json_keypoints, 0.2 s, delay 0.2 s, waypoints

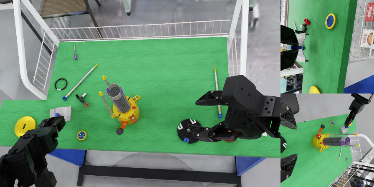R 377 -204 224, 22 73 -65, 96 -28 0, 57. L 393 233 84, 69 14 -71, -20 98 0, 7. Camera 160 -200 874, 38 19 -91, 10 -98 -16
{"right": {"points": [351.0, -291.4, 302.0, 340.0, -192.9, 224.2, 413.9, -214.8, 224.3]}, "left": {"points": [310.1, 216.2, 169.4, 390.4, 246.6, 84.5, 395.9, 220.2, 84.5]}}

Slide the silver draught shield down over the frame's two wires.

{"right": {"points": [351.5, -292.3, 301.5, 340.2, -193.8, 223.6, 414.6, -215.7, 223.7]}, "left": {"points": [333.1, 201.0, 187.6, 404.5, 221.9, 92.9, 409.8, 202.7, 94.8]}}
